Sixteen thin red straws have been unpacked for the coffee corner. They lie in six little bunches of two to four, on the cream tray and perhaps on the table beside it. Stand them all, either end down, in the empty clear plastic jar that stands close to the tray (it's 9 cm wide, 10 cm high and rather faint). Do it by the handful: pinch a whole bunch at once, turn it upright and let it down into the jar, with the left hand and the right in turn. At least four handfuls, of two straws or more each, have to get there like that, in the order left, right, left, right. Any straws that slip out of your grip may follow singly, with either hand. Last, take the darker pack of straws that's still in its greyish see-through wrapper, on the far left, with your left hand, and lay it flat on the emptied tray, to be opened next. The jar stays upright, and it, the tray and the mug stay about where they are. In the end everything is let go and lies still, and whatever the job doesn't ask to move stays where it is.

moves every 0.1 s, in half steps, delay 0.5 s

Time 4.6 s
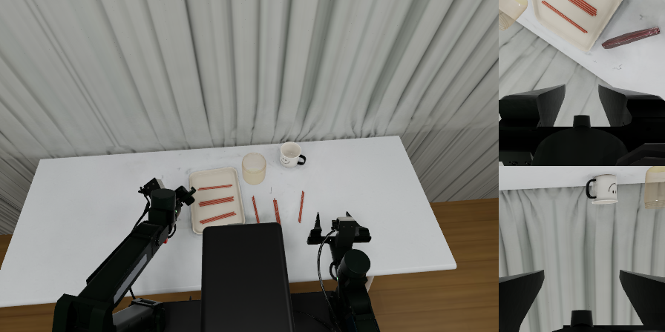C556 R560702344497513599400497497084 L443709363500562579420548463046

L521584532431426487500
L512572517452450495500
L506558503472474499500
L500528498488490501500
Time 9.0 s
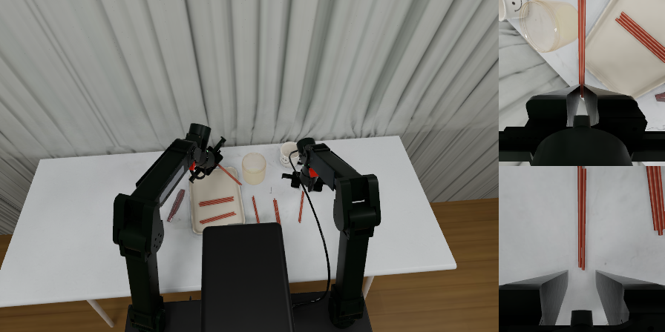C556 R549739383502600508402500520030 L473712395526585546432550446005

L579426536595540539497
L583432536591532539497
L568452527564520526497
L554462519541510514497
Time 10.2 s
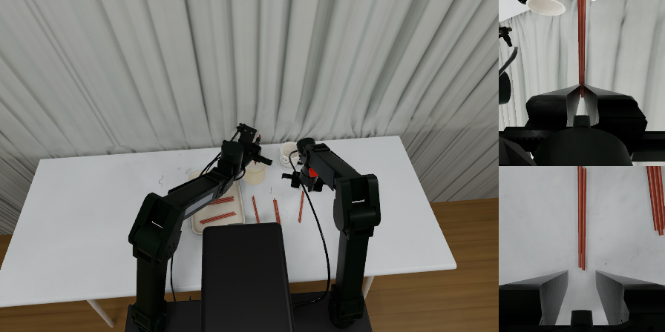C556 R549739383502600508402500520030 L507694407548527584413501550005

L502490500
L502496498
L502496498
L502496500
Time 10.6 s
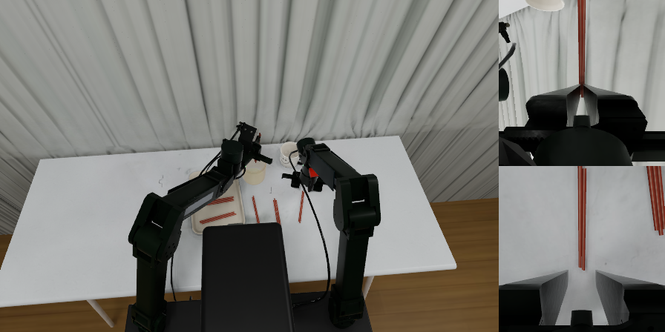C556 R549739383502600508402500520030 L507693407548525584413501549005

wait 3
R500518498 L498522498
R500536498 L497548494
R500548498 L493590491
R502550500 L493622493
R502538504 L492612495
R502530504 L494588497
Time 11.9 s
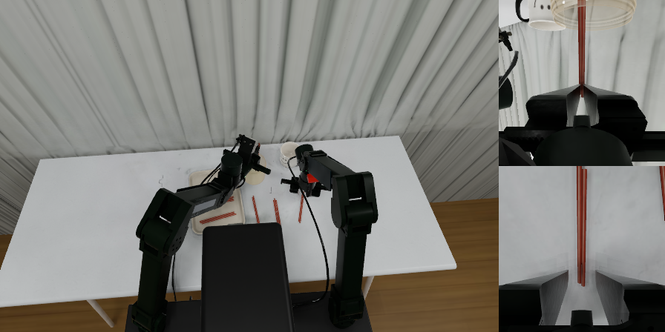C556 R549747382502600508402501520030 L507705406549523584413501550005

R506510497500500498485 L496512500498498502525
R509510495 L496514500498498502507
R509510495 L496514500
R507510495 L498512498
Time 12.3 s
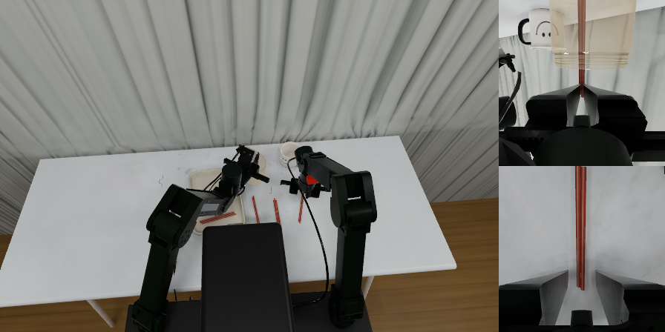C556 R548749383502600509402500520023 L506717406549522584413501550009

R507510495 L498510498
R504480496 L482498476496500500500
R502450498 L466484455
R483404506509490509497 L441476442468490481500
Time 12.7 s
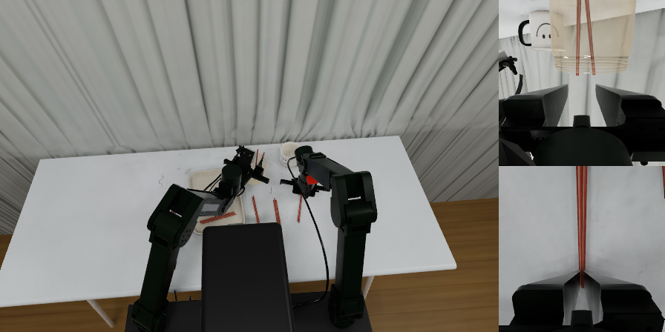C556 R548749383501599510402499520004 L506718406549522584414501550038

R464368519522478520497 L426476437439480462500
R443366529537462534497 L425500443414466450500
R431380532547452539497 L435522450402456448500
R420394539556448540497 L438536454398446450500
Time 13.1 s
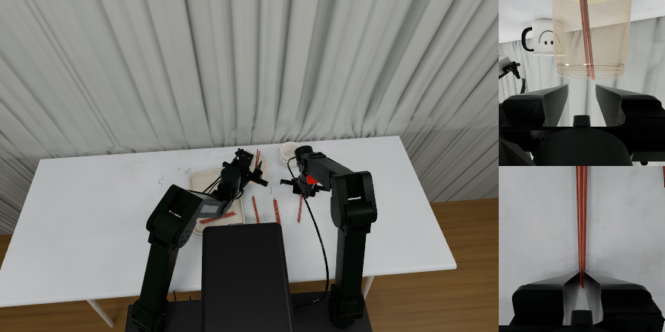C556 R549748383502600509402500520004 L504720402549525584413501550038

R415396546565448538497 L436532456402438454500
R407400549573450537497 L434534456407428461500
R401400553577452535497 L436538456411422467500
R396406554583456532497 L436540458416414476500
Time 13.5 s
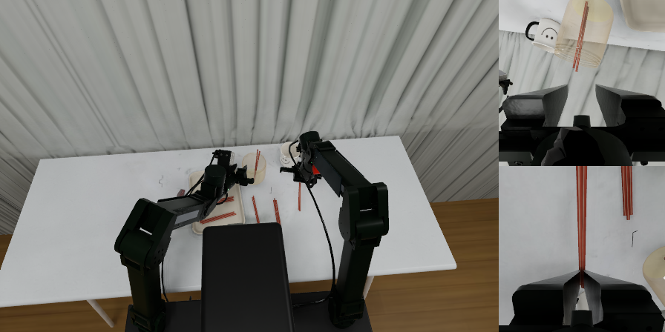C556 R542725387487596524401485505004 L491715392543545578411535529038

R398410555589460531497 L436546458417410482500
R397418552588468526497 L436548460424402493500
R399426553586474524497 L435548462428398501500
R418446538561484518497 L434554459437402510500
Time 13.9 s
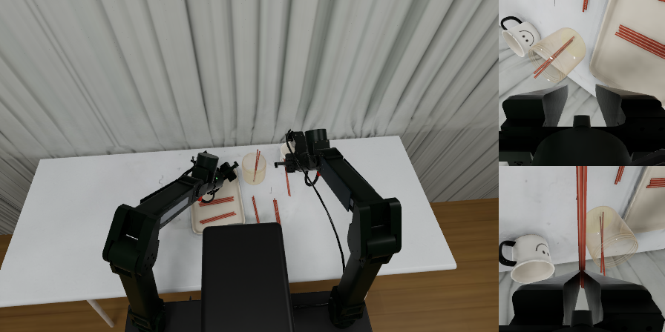C556 R527709394455575549411469467004 L479720386532576557426557465038

R439462526537490512497 L430560457442406517500
R468472515520496506497 L443556464462436516500
R487478505512498503497 L457548470479466512500
R498482502508498501497 L477524484491486507500
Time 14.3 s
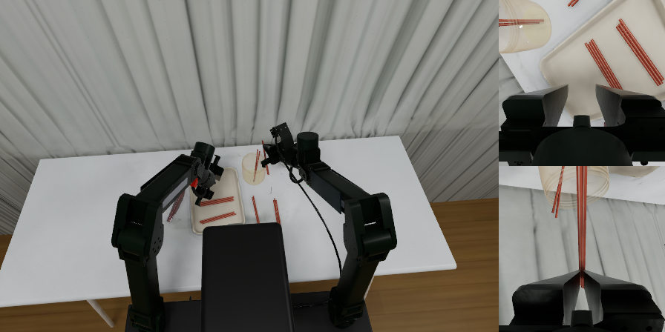C556 R509698405433535565426480435004 L468728380516595527468531410038

R496486500506498501497 L487508491496494504500
R496486500 L491500493
R496486500 L491500491
R496488498 L493500491
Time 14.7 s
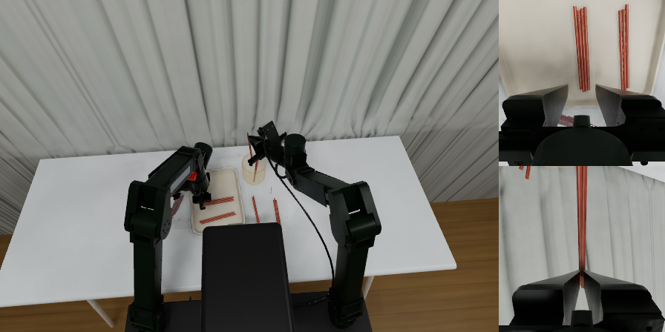C556 R499694409428518567431489429004 L458739375503600502514501401038

R498492498 L493500491
R498494498 L495498493
R498496498 L494498495
L496498498
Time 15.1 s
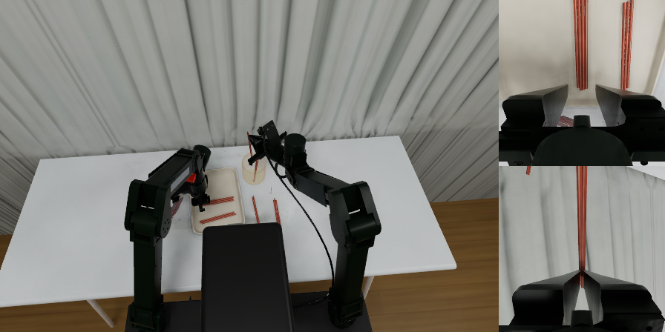C556 R499694410428517567431490429004 L457741375502600500517500402038

hold
hold
hold
hold
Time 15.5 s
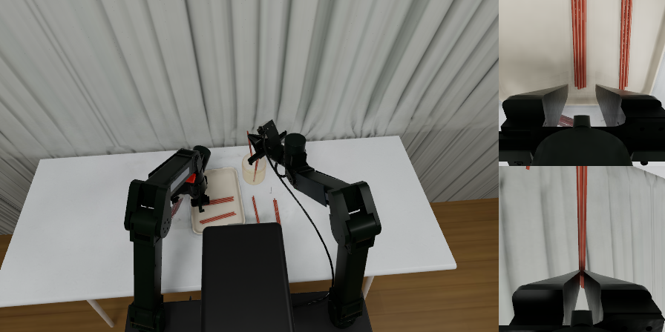C556 R499693410428516567431491428004 L456742374501600499518499402038

R500522498 L502520502
R502544496 L502540502
R503584494496500500497 L502548504
R505608494492500497497 L502544502
R508598497494502497497 L502526504
R508578499 L502512504
R506554501500502500497 L502510502502500500462
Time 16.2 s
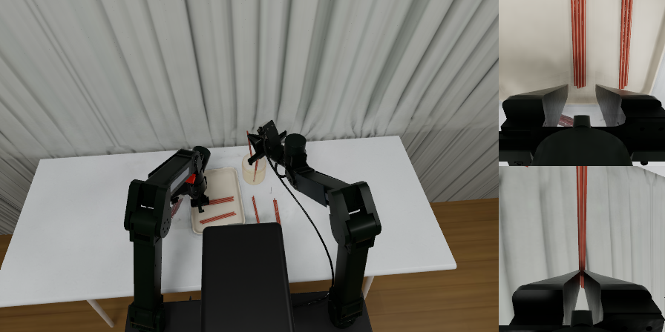C556 R499694409428515567431492428004 L456743374501600499518499402038

R506542503 L502510502502500500462
R508524503498502498531 L502510496498500500477
R506514501498500498531 L502510496498500500492
R506510501498500500521 L502508496498500500492
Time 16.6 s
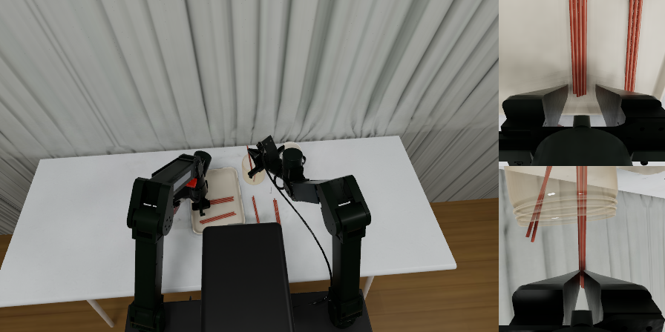C556 R499710408427519566432490428004 L456748373501600499518499402038

R506510501 L502508496498500500492
R506510501 L502508496
R504510500 L500508498
R504508500 L500508498
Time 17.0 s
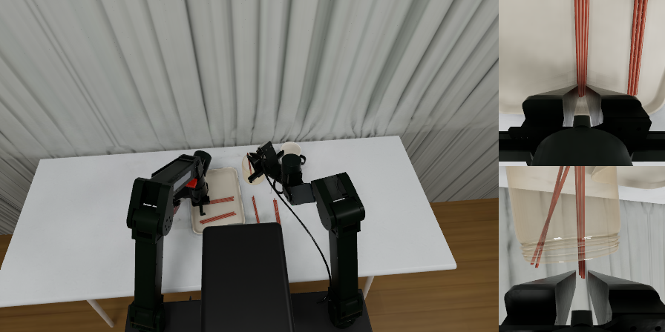C556 R499717408428518567431490428021 L456748374500600501519501402010

R502506500 L504478498
L506448501498504498491
R518492480 L521404510509528489491
R536480461500500498500 L536370524520552480491
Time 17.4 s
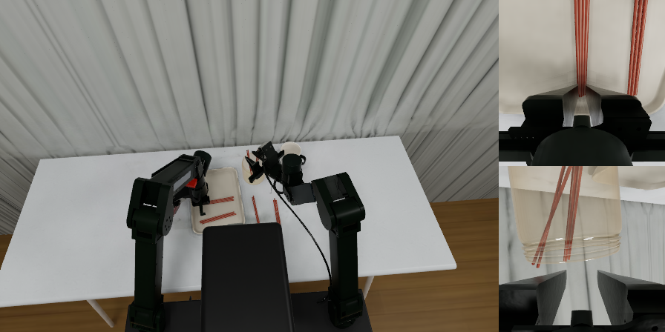C556 R499717408427518566432490428034 L456748374500600501519501402010

R552474439513492467500 L547374533535578473491
R560478423524484436500 L549394529543594472491
R550500422528472412500 L555410533552600477491
R541518430530464400500 L558414540562600480491
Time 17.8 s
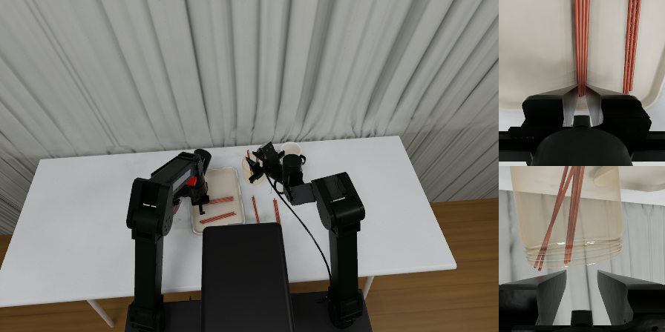C556 R500719407428520566431490428034 L456744374501600499517499401010

R539532431526454396500 L560416546572598485491
R537532433524446398500 L564416548578594487491
R533532433521436402500 L565418550587590494491
R531532431517428405500 L569418551593586497491
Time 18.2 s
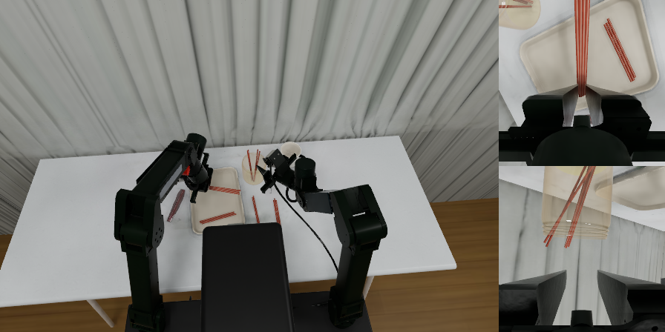C556 R509713395430531564436513424034 L464723379521597515472520406010

R531534431513422411500 L571420553600578504491
R533534431508416416500 L573420551606574506491
R533534433501412424500 L574424549611566511491
R531536433495408427500 L572426549615560511491
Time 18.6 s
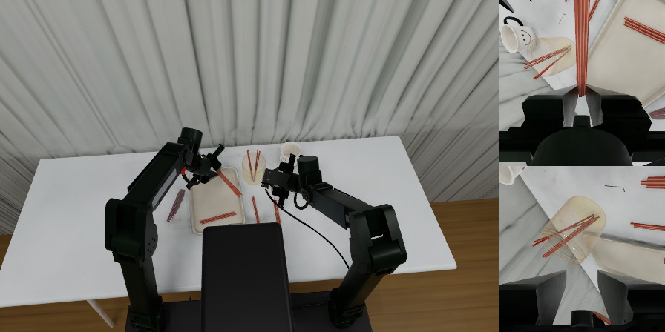C556 R516717383443562553483554418034 L475711386544583533432555452010

R528538434488402433500 L573430551615548513491
R528540436482400438500 L575438551611540515491
R530546435477404448500 L564452542581526512491
R533552431474410455500 L555460531554516507491
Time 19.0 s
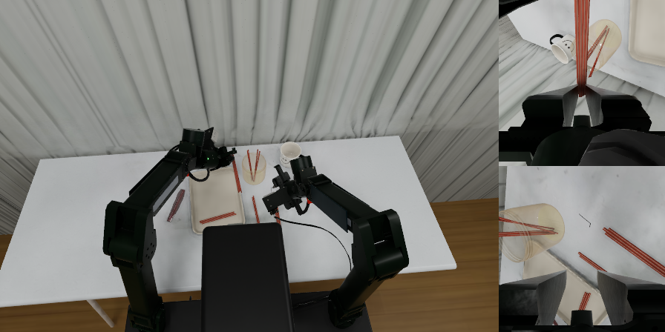C556 R521723371463586535552551432034 L487702394563561549424561522010

R527548444481440472500 L532464519530508501491
R522542458489468485500 L513470509518504500491
R512522475495486493500 L504476504510502499491
R503506488496494498500 L502476504508502499491
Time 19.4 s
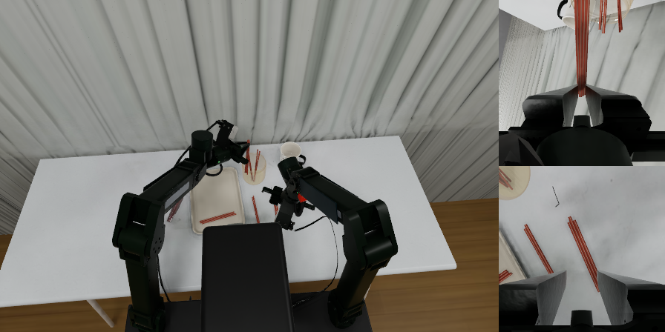C556 R526731361487598513596516476034 L499695403574532559433523571010

R501498494 L502478504508502499491
R503498492 L502478504508502499491
R503496492 L502484502506502499491
R503496492 L502488500
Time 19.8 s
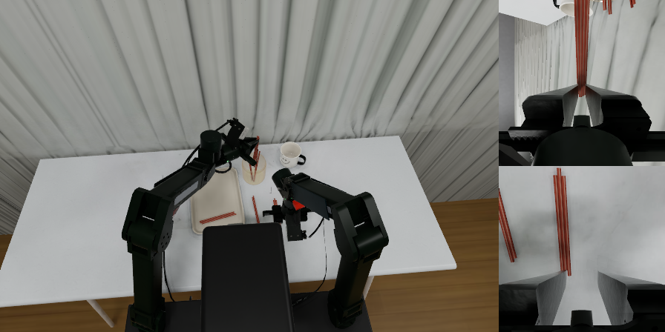C556 R530740352500600501600500508034 L505694405576526559437511577010

R503496494 L502492498
R500496496 L502494500
L500496500
hold
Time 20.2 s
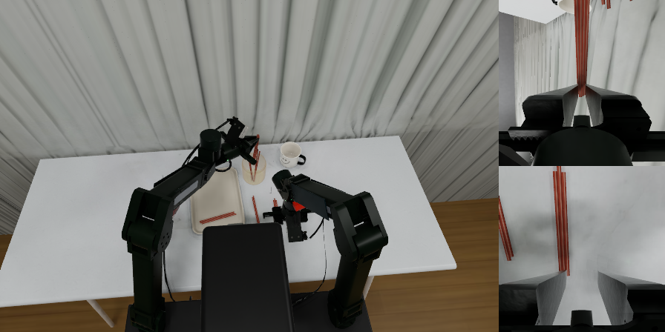C556 R530741352500600500600500510034 L505692406576524560437510577010

hold
hold
R482512500 L498524498
R466522501 L498548496
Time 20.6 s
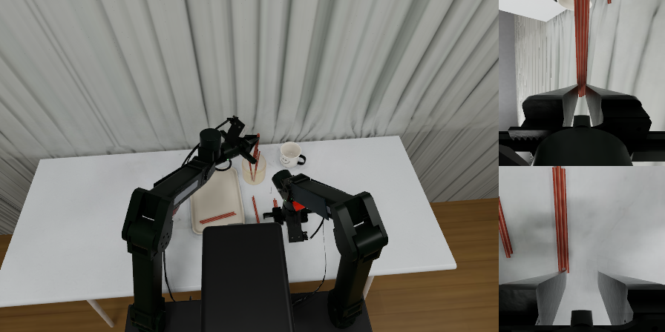C556 R530741351501600499599499510034 L506691406577523560437509577010

R466538501 L497588494
R476546504 L497616494
R488542503 L496606496
R496534502 L496582498
R500520502 L498554500
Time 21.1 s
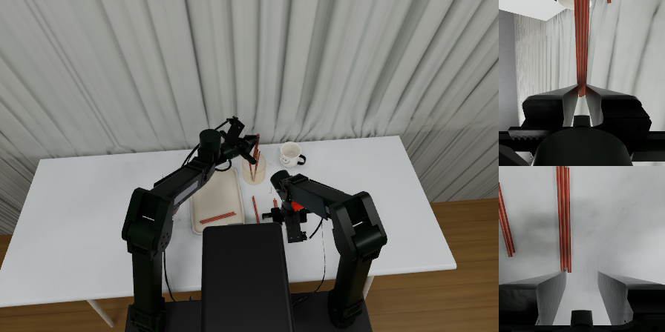C556 R529742351501600499599499511034 L506693406577522560437508577010

R500510502 L500544498
R500510500500502500466 L500526498500500500525
R500510500500502500466 L500514498500500500525
R500510498500502500481 L500508498500500500518
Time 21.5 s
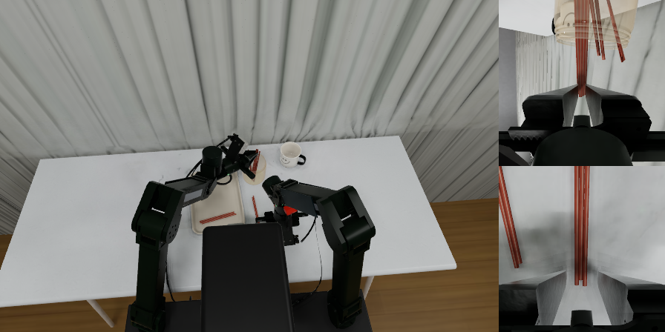C556 R525748351501600499599499512034 L505711404577524559437509577010

R498510496498502502494 L500510498
R498510496498502502494 L500514496
R498510496498502502494 L500514496
R498510496 L500510498
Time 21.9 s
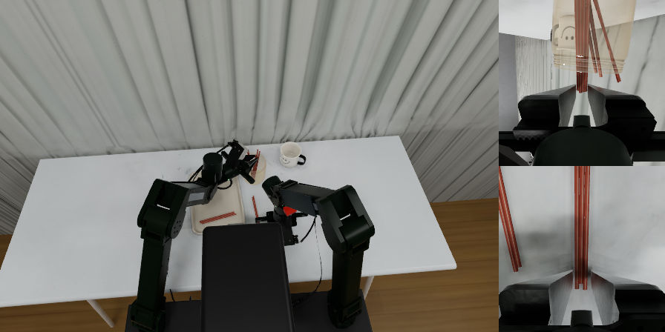C556 R525749351501600500599499511014 L505718404577522560437508577023

R500484498 L480492480
R502456500 L461480462
R498414516501522512494 L444476438491502527500
R497388530504540524494 L439480424483506553500
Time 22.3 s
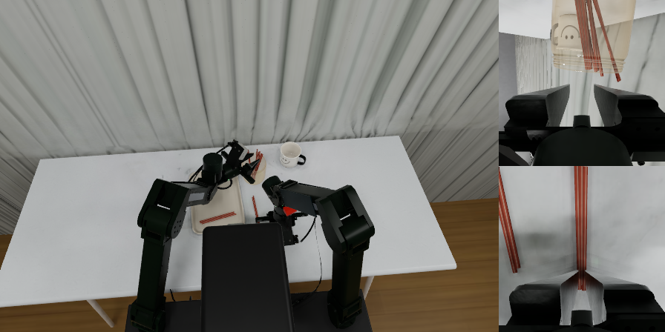C556 R525749352502600500599498511007 L505718404577522560437508577033

R492392539502562538494 L447510419471512574500
R488404543497576550494 L453542419464514583500
R481418548491584557494 L458562418458518586500
R477420556486586563494 L464558416458522584500
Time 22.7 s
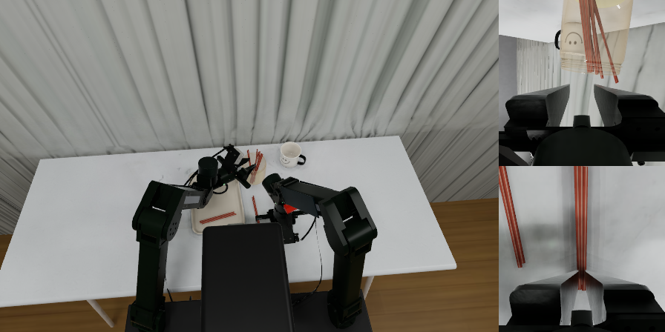C556 R524743352500600501600500510007 L500718399576526559437509577033

R470424561478582566494 L463562422456526582500
R467424569473580570494 L463570424452528582500
R463430573465576573494 L463576424451526574500
R463434577461572575494 L465576426454524566500
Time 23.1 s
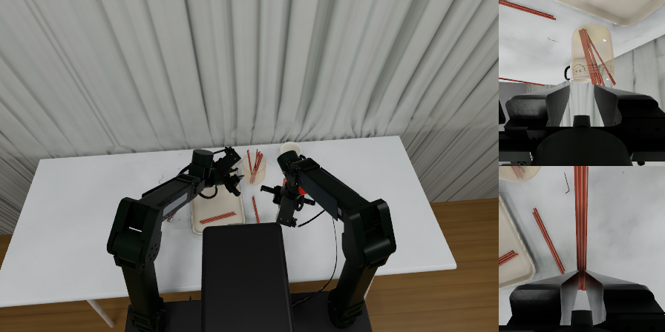C556 R523723361477597508593524471007 L490718386560565547442495581033

R458438578454566578494 L473564445470516541500
R458440580450560580494 L478550462484508521500
R456446578442552581494 L487522485495502508500
R454448578440546583494 L494508495
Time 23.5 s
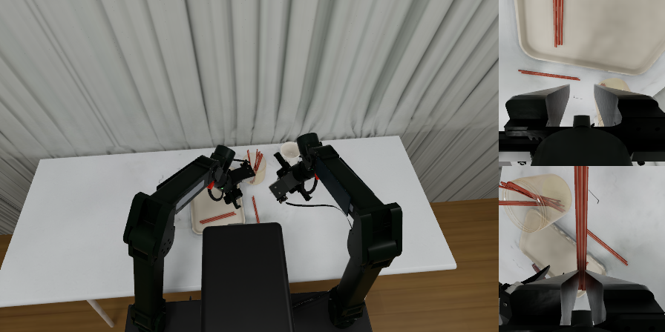C556 R519708374447583516550547427007 L486730373523596517461493592033

R448454581442536577494
R444458585447528571494 L496498498
R448472565465516547494 L496498496
R455480546483506527494 L496498496
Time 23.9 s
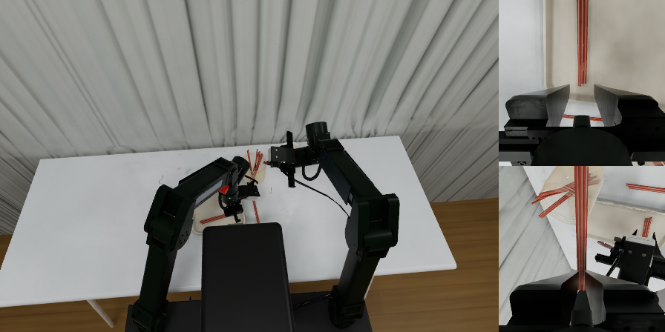C556 R512698388422557524495532405007 L483741364500600498471502596033

R475486526495502514494
R493494511499500506494
R499496506
R500496504
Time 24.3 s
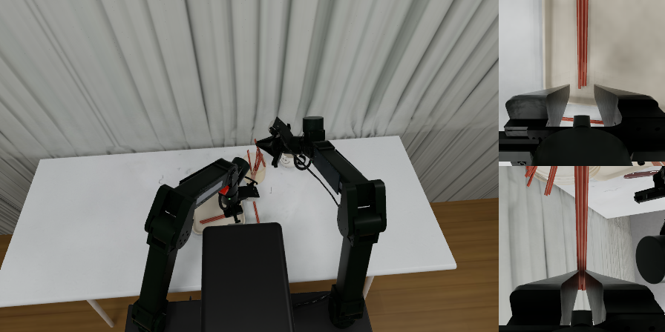C556 R504693403409529529467489406007 L482742364499600498471501596033

R500498504
R500500504
R500498504
R502496502
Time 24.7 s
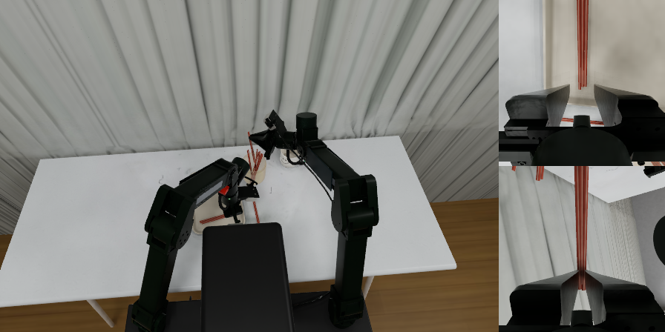C556 R499692407407523530466481408007 L482742364499600498471502596033

R502498502
hold
hold
hold
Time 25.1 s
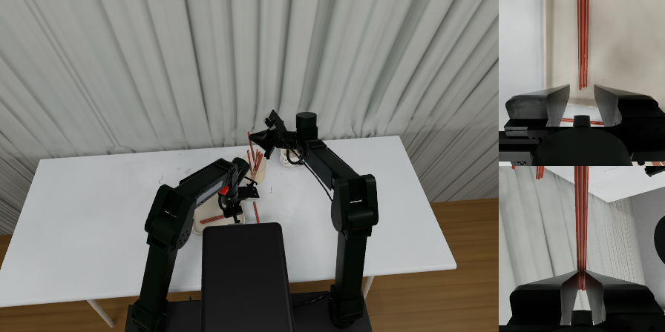C556 R499692407407523529466481408007 L482742364499600498471502596033

hold
R502524498 L500520500
R502546496 L500540502
R505584494 L500544504
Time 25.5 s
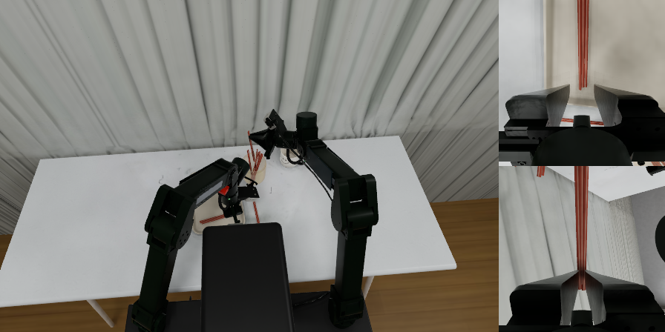C556 R499691408407522529466482408007 L482742364499600498471502596033

R507606495 L500542504
R506598497 L500524504
R504578498 L500512502
R500550498 L500510502500500500467
R500538498 L500510502500500500467
R500520498502500500524 L500510498498500500481
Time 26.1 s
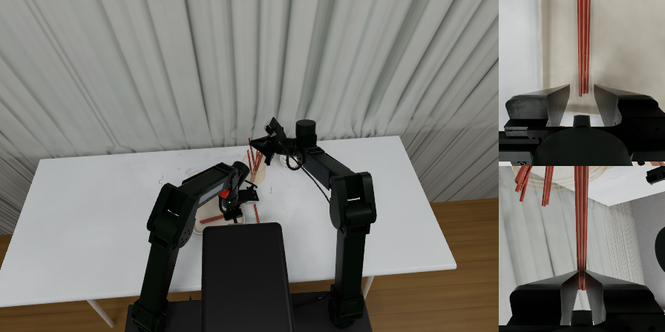C556 R500699407407522529466481408007 L482747363499600498471502596033

R500508498502500500524 L500510496498500500494
R500502498502500500516 L500508496498500500494
R500504498 L498508496498500500494
R500506498 L500508496
